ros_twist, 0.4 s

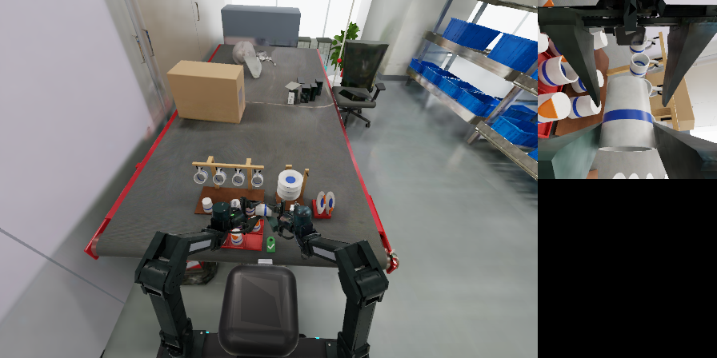R 449 19 199, 63 73 -25, 36 1 93, 50. L 447 55 203, 65 -72 -23, -34 -1 -94, 69. Camera -72 11 930, 69 1 -72, 6 -100 3

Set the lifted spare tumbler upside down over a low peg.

right_twist: {linear: {x: 0.000, y: 0.000, z: 0.000}, angular: {x: 0.00, y: 0.00, z: 0.00}}
right_gripper: {position: 0.034}
left_twist: {linear: {x: -0.001, y: 0.000, z: 0.000}, angular: {x: -0.01, y: -0.01, z: 0.00}}
left_gripper: {position: 0.029}
